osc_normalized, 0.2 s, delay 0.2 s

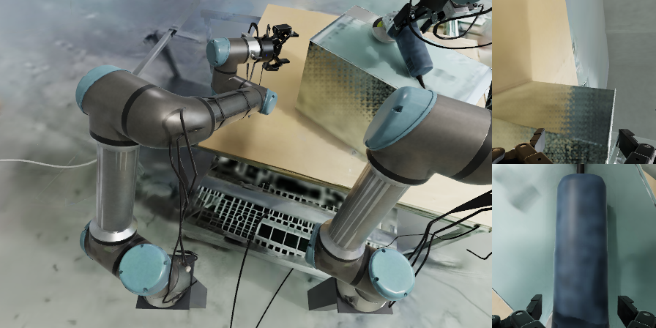R 663 -431 411, 25 5 -97, -20 98 0, 87. L 716 -95 315, 51 -80 -32, 25 -22 94, 88. Camera -119 48 933, 51 1 -86, 2 -100 0

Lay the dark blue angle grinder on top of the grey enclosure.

[-0.019, -0.004, 0.071, 0.000, 0.000, 0.000, -1.00, 0.000, 0.000, 0.000, 0.000, 0.000, 0.000, -1.00]
